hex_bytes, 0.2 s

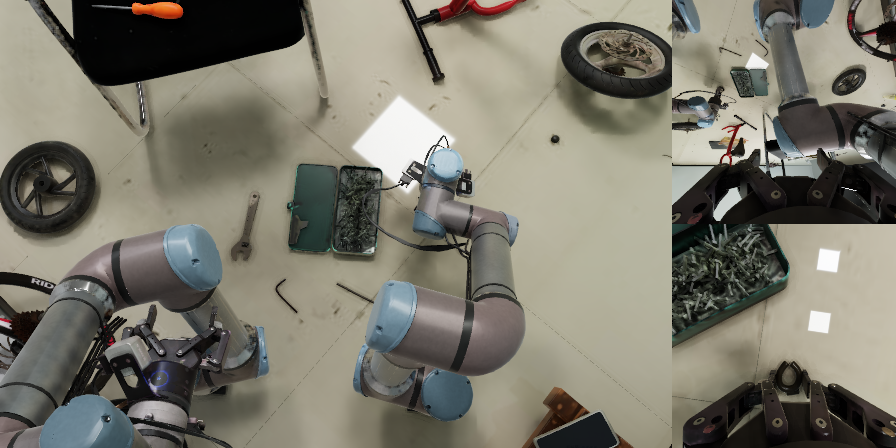R 190 1424 362, 0 100 0, 57 0 82, 43. L -269 815 38, -4 59 81, -99 -11 3, 88. Camera 1439, -4 98 20, 100 4 0

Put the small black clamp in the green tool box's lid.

8047F1725800800800F68800800800800800800001
